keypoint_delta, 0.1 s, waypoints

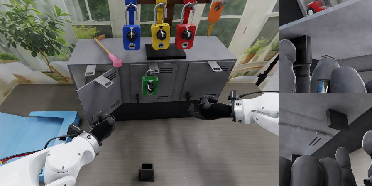R 247 504 460, -6 51 86, 100 -1 7, 31, tips -36 -135 198, -23 -164 196, -16 -120 109, -5 -119 103, 9 -115 89. L -159 517 377, -61 48 63, 73 2 69, 7, tips -21 162 175, -12 165 168, -9 140 101, 4 137 77, 16 137 66. Camera 697, 0 69 73, 100 0 0

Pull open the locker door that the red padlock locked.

R500498502504495503496497502t500500500i500501500r500500500l500500500 L531498493497501497489502484t496497501i499503502l500500500
